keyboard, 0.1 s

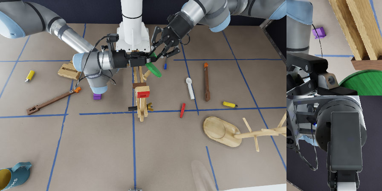R 61 391 358, 99 -8 7, 2 -55 -84, 65. L 63 386 360, -63 64 -43, 77 54 -34, 32. Camera 703, 4 91 41, 100 -5 0

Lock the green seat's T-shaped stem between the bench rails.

R> x40 L> x1
